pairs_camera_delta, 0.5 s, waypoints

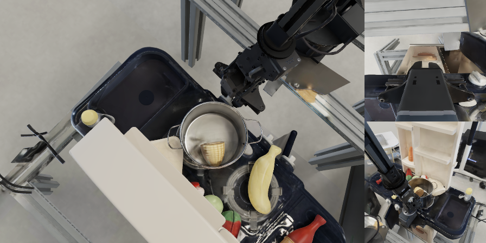R 83 -43 783, -4 19 98, 69 71 -10, 11. Camera 751, 0 -14 -99

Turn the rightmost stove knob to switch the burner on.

position x=-3 y=+0 z=+0 rotation rx=-17.7 ry=+16.5 rz=-2.3 grip=-11
